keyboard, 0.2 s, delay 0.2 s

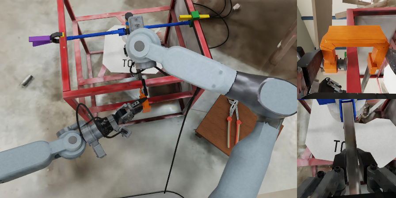R -24 723 464, -10 86 50, 98 1 20, 17. L 22 712 236, 85 0 53, 0 100 1, 82. Camera 1297, 4 94 33, 100 -5 0

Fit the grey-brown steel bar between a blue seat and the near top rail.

R> x17 L> a1 w5 x41
